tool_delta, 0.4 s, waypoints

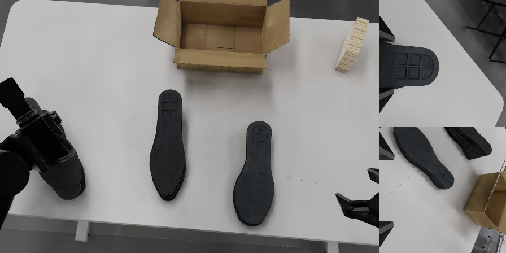R 330 922 228, -41 71 57, 81 0 58, 79. L -345 996 383, -34 83 45, 80 1 60, 63. Camera 1094, 0 93 36, 100 0 0

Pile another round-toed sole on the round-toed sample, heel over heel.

R500500500500500500501 L510500487500500500464
